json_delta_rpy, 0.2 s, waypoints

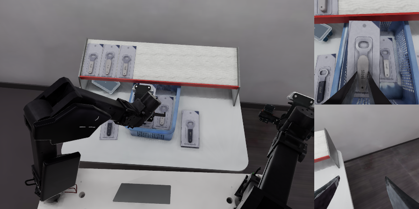R 258 -443 205, 78 -35 -52, -41 -91 -1, 88. L 324 38 90, 65 -4 -76, -7 -100 0, 19. Camera -215 -36 943, 55 2 -83, 5 -100 1

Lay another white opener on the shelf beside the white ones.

{"right": {"position": {"x": 0.1, "y": 0.2, "z": -0.2}, "rotation": {"roll": 0.1, "pitch": 0.1, "yaw": -0.1}}, "left": {"position": {"x": 40.3, "y": 6.4, "z": 30.0}, "rotation": {"roll": -0.2, "pitch": -3.3, "yaw": 1.6}, "grip": 0.00}}
